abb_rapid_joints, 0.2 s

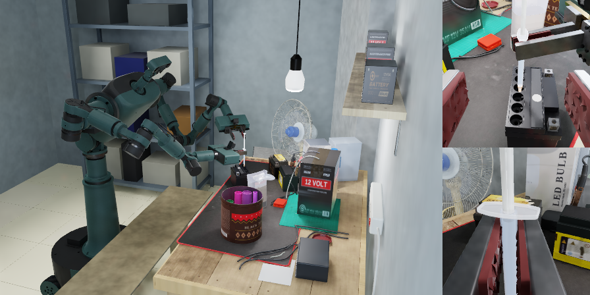R joints 30 82 139 71 -63 -43 -20, 573 28 160, 65 76 -10, 76 -65 -1, 5. L joints 2 112 -83 -99 -27 84 27, 522 117 200, 55 -76 -33, -81 -59 1, 44. Camera 1080 -1681 832, -32 88 -34, 94 34 0
T_ROB_R: MoveAbsJ [30.5,81.8,139.3,70.8,-63.3,-43.0,-20.0], vmax, fine, tool0;
T_ROB_R: g_MoveTo 5.1;
T_ROB_L: MoveAbsJ [1.7,111.8,-83.4,-99.0,-27.2,84.3,26.7], vmax, fine, tool0;
T_ROB_L: g_MoveTo 43.8;

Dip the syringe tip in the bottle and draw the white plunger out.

T_ROB_R: MoveAbsJ [30.1,82.1,139.1,70.5,-63.0,-43.1,-20.5], vmax, fine, tool0;
T_ROB_R: g_MoveTo 0.0;
T_ROB_L: g_MoveTo 44.3;
